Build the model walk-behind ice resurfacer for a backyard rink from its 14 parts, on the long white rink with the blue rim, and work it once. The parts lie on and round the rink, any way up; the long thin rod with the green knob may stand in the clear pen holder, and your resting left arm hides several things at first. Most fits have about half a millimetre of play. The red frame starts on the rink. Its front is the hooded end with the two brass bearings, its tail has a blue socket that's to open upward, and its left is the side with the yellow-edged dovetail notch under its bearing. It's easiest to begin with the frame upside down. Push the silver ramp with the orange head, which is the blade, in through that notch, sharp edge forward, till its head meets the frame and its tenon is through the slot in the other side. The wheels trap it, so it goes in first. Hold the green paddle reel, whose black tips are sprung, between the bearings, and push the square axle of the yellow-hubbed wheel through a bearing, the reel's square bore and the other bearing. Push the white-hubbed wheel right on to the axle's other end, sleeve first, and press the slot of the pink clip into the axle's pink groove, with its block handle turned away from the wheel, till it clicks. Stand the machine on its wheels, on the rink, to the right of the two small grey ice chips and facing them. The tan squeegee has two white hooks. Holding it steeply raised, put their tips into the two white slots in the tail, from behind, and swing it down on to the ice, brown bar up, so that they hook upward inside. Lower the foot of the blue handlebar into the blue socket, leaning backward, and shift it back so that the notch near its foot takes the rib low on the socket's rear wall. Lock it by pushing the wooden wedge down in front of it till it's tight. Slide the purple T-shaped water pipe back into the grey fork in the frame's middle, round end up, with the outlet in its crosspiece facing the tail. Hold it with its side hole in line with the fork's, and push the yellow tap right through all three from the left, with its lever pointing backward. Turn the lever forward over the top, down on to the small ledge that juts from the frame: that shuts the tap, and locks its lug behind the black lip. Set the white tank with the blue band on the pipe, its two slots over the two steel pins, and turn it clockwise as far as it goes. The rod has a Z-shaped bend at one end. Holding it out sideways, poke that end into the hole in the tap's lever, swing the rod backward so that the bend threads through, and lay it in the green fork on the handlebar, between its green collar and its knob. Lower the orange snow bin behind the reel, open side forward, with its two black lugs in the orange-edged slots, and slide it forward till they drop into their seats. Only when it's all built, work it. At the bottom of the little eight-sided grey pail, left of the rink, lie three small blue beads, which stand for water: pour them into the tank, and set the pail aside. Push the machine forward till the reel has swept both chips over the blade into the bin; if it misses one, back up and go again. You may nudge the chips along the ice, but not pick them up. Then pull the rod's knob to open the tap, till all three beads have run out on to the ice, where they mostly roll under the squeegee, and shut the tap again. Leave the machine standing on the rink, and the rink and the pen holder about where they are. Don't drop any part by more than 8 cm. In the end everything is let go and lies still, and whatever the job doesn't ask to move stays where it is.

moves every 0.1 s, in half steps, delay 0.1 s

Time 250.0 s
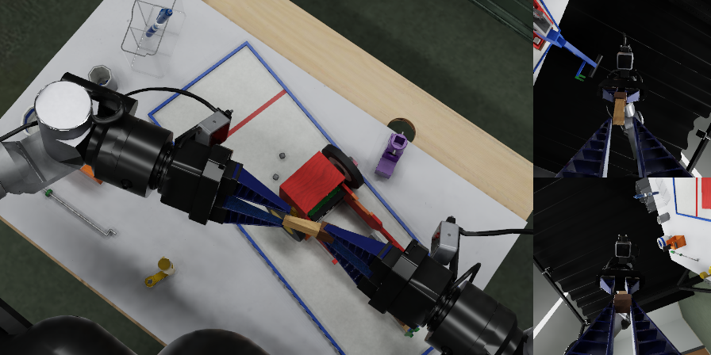C576 R510726290424507564482593468019e573685192 L499723293594511468524411539029e386696280

R491506471523518479490 L447546503495498532509
R491506471522520477490 L452550494495500537505
R493506474519520476490 L455550492495500537500
R498506479518518474490 L457548491496500536500
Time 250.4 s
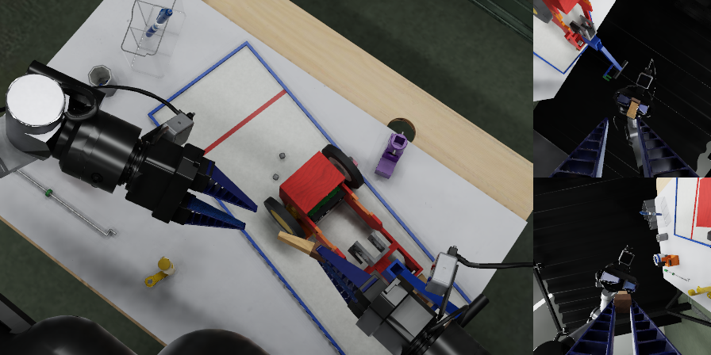C576 R509728284435509575496599485019e571688178 L489732294589531467543421543037e379687282

R500508479518518474490 L456550490494502535500
R505508484516518471490 L455550492494502535500
R504510486514518470490 L457550496495500537500
R506506490513516468490 L458548493495500537500
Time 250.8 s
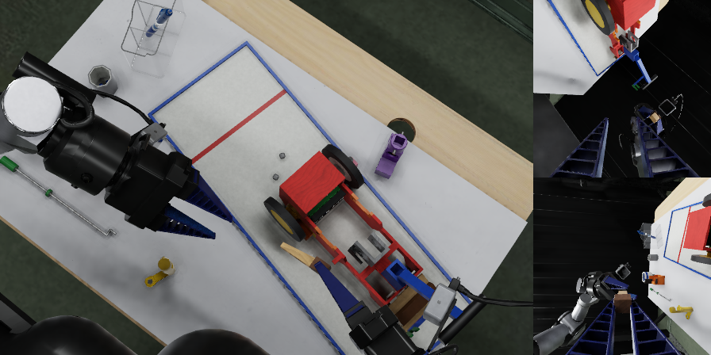C576 R510730281447511584517599497019e565690166 L479743293578552465562437547037e376678288

R506508490511516469490 L457548491496502534500e503476523
R510508493508514468490 L456546494496502534500e507484521
R510510493504514466490 L456546494494502535500
R512508496504512464490 L456548494495502537500
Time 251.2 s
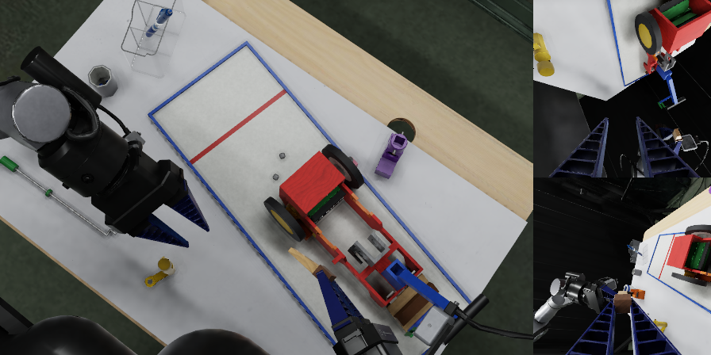C576 R512733279461517590541591500019e559691157 L470753291562569463577458549037e377673293

R509508495502508465490 L455550497495500537500
R512508496501506463490 L455548497496500534500
R510510493499506464490 L455548497494500535500
R508512494496504463490 L455548497495502537500
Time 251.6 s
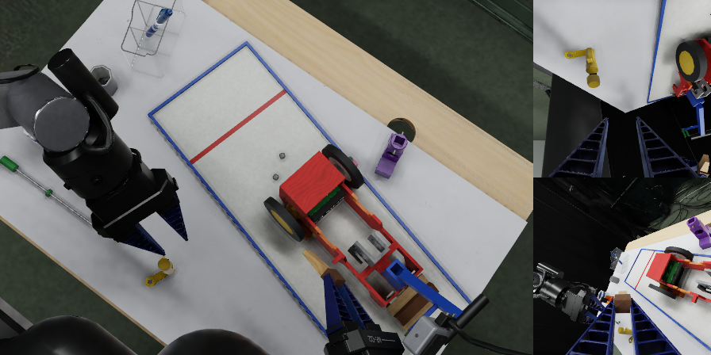C576 R515736278473526593564576498019e558691155 L461763290541581459585482550037e381672298

R508512494492500464490 L456548498496502536500
R510508497492498464490 L475528500497500520500
R508508498492496464490e526490527 L494508501
R507510496488492465490
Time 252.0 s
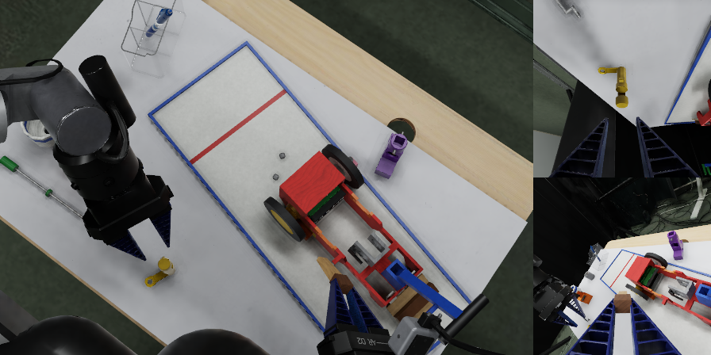C576 R517739276483537591583555493019e563688159 L454771290525586456587500550037e385675301

R510510497488492465490
R511508499488490465490
R507510496486488469490
R511508499486484469490
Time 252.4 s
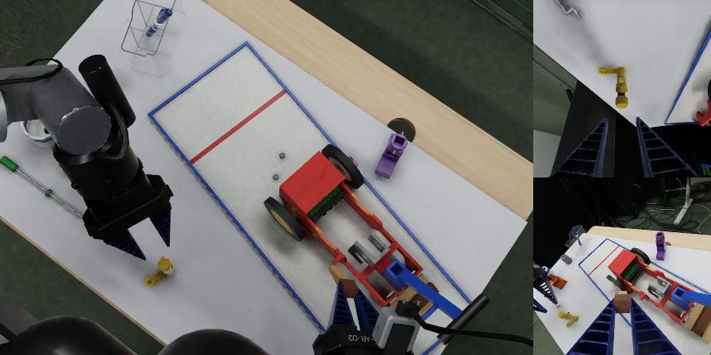C576 R520742275488550586595531495019e569686167 L454771290525586456587500550037e385675301

R511508499486484469490
R513508502486482469490
R511508503484480470490
R514506506483480473490
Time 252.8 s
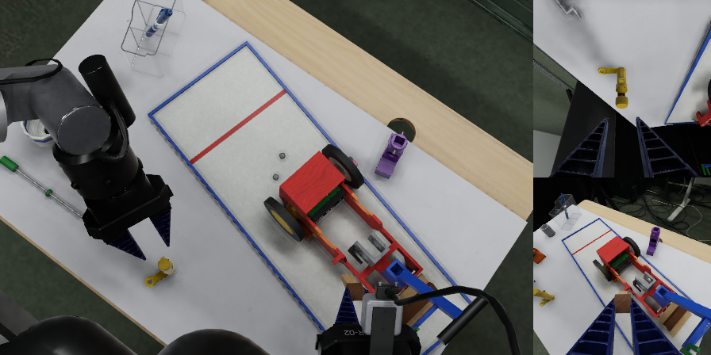C576 R523746275491562578600508504019e574682177 L454771290525586456587500550037e385675301

R513506507484478474490
R516506509484476474490e513478550
R519510510482476475490e510478549
R524506515485476476490
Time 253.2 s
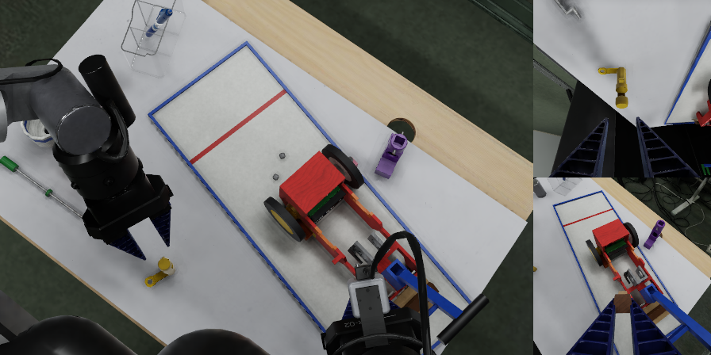C576 R525748275492574567597491522019e578677188 L454771290525586456587500550037e385675301

R525506516485474476490
R527508517483474477490
R527508522484474479490
R531508524483472482490
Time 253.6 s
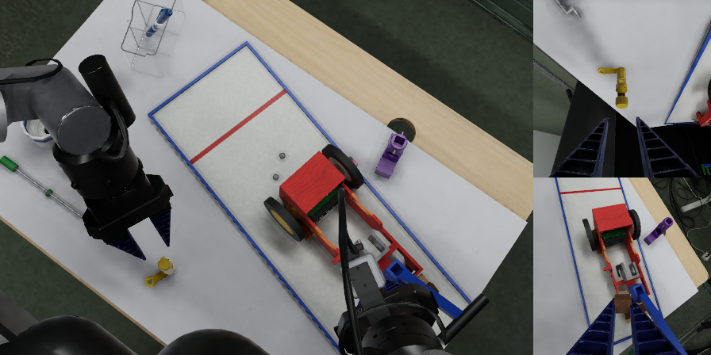C576 R530750277492583555589480542019e580670199 L454771290525586456587500550037e385675301

R529508525484472483490
R522502520492484489490
R511508512494492494490
R509516509495492496490
